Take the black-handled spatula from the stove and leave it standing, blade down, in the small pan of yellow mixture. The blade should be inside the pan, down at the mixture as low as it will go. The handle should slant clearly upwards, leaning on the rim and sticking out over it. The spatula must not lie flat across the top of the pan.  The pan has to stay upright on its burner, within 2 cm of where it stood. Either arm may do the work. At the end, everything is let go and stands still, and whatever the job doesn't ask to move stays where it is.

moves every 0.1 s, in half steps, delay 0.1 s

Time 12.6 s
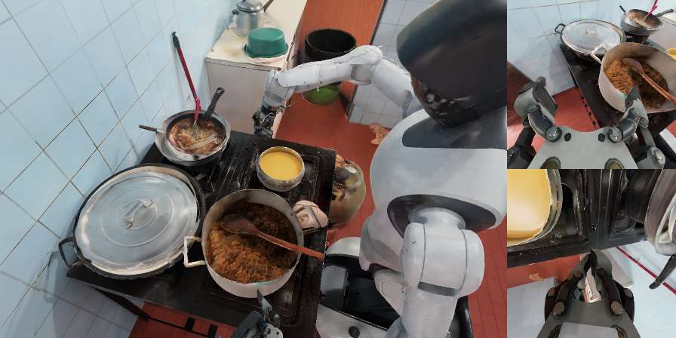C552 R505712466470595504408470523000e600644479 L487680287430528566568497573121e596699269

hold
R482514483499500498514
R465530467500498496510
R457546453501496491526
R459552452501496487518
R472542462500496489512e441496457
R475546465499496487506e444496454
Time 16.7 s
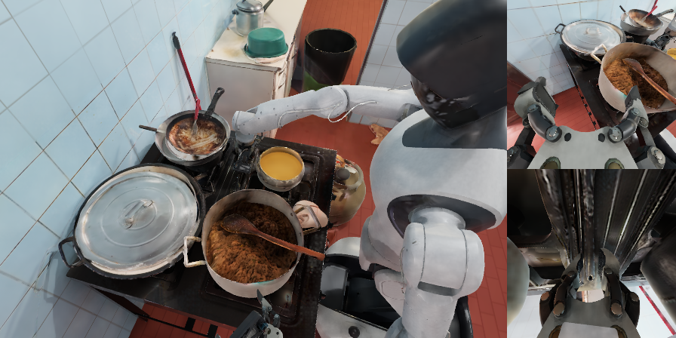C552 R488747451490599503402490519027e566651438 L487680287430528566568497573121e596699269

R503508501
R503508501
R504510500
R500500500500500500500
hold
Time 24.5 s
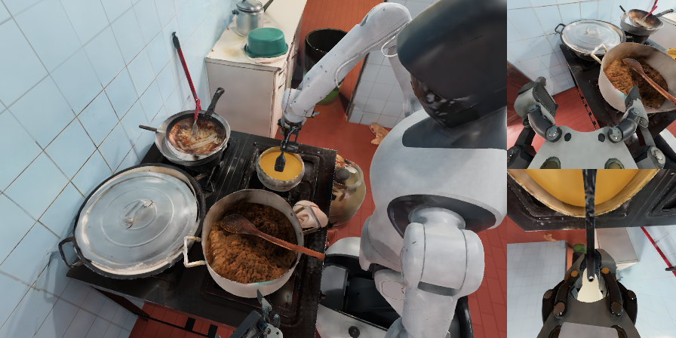C552 R535706459498591542402489518014e589590442 L487680287430528566568497573121e596699269

R496542469517498493490
R496540474511498495490
R496530480507498497490e474526489
R500524483e481522495
R500524483
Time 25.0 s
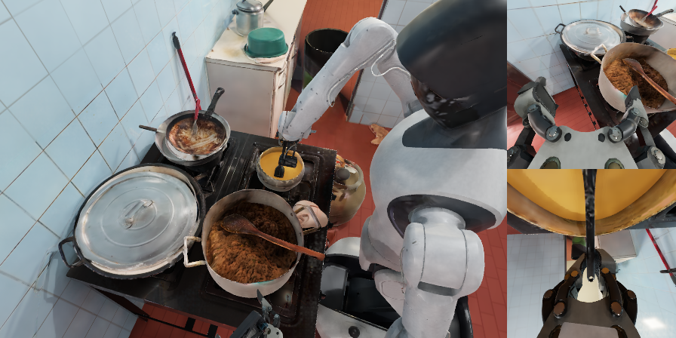C552 R534715454500585552402490516014e578597434 L487680287430528566568497573121e596699269

R499522487502500499490
R497518488
R498512490
R499512492
R499514492
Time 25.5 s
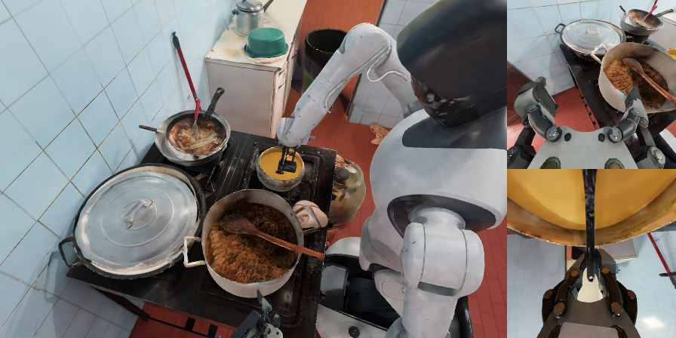C552 R534718452501585553402490516014e576600433 L487680287430528566568497573121e596699269

R500516489
R501512491
R500506494
R500504496
R500504496
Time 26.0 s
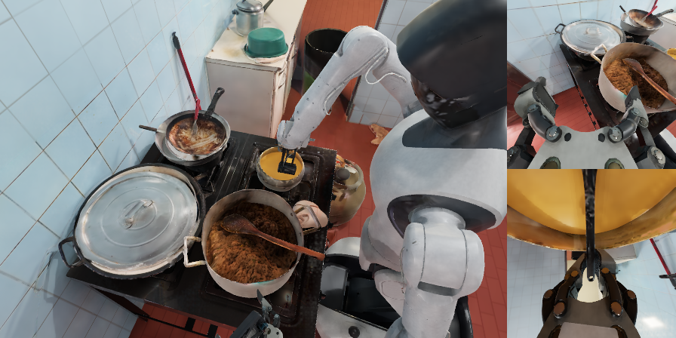C552 R534720451501585553402490516014e575601432 L487680287430528566568497573121e596699269

R500504496
R501504497
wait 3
R499500498502498499519
R499500498502500499519
R500500500500500500516
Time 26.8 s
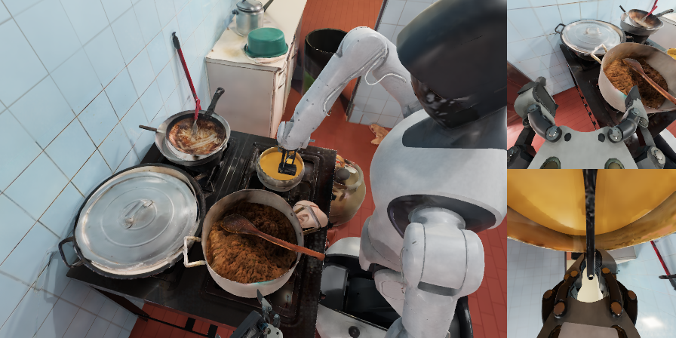C552 R534720451501584554402491516029e575601432 L487680287430528566568497573121e596699269

hold
hold
hold
hold
R500478494500500500512
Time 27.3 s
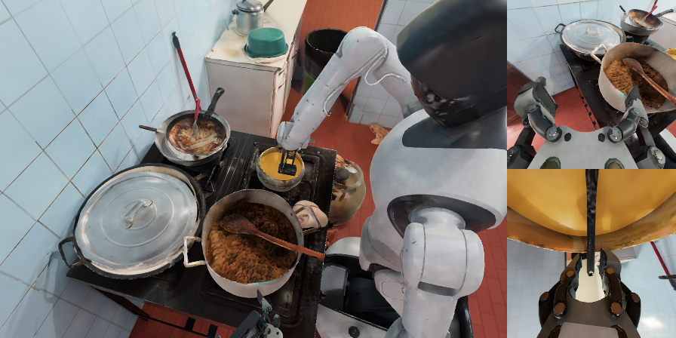C552 R534720451501585553402491516032e576600432 L487680287430528566568497573121e596699269

R501458487500500500512
R499432498500500500540
R502418514500500500540
R502412538501500502540
R506416552499500503540e563458548
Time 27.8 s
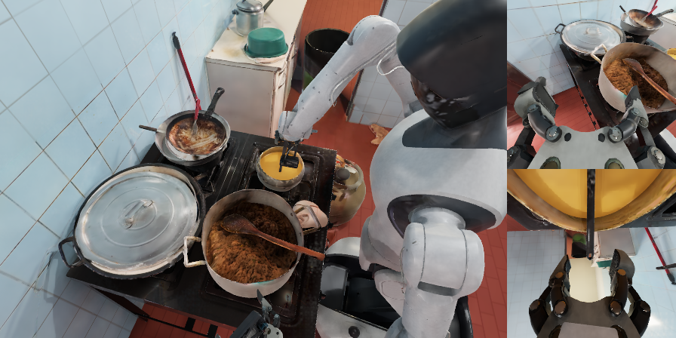C552 R535705453502584553401492515085e583592433 L487680287430528566568497573121e596699269

R507426560499502503535e559468554
R508436557499502503521
R505464535501502502507
R501488513
hold
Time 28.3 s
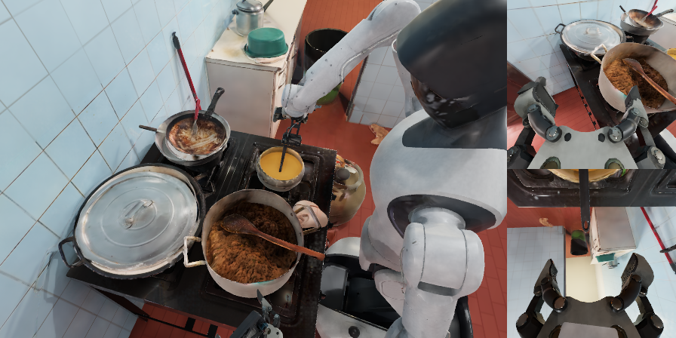C552 R537693463501584554402491516120e593586440 L487680287430528566568497573121e596699269

hold
hold
hold
hold
hold
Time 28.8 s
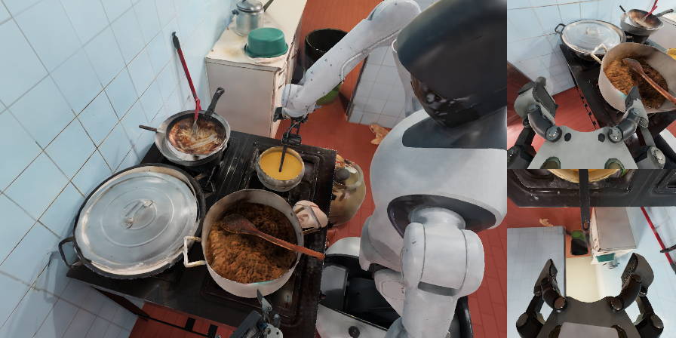C552 R537693463501584554402491516120e593586440 L487680287430528566568497573121e596699269

hold
hold
hold
hold
hold
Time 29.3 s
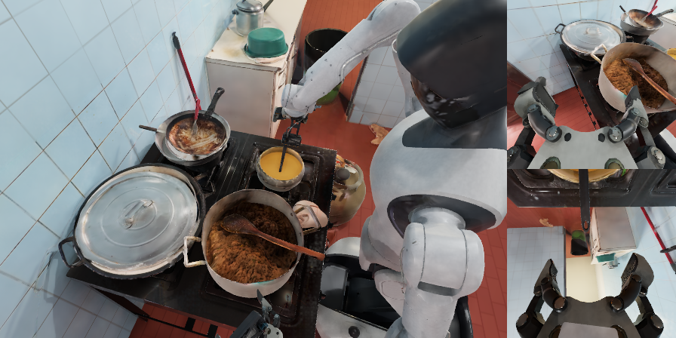C552 R537693463501584554402491516120e593586440 L487680287430528566568497573121e596699269

hold
hold
hold
hold
hold
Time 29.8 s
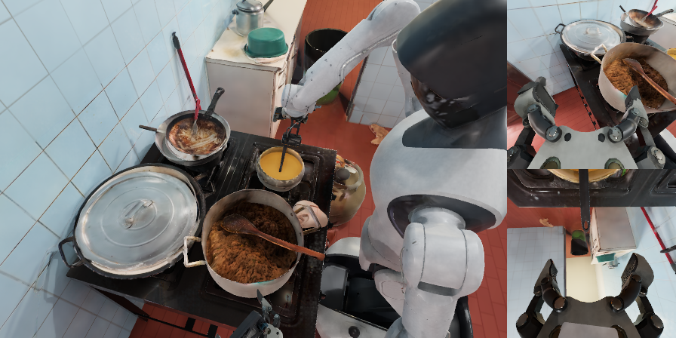C552 R537693463501584554402491516120e593586440 L487680287430528566568497573121e596699269

done
